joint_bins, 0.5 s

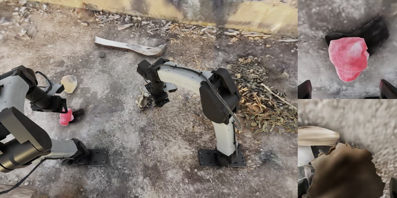R joints 45 121 95 -63 0 108, 283 -22 46, 0 0 -100, -89 -46 0, 88. L joints 33 81 61 -70 0 38, 192 436 111, 0 1 -100, -9 -100 -1, 74. Camera -70 0 733, 46 2 -89, 1 -100 -2

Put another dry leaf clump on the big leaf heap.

129 128 128 128 129 128 157 128 127 138 118 128 128 193
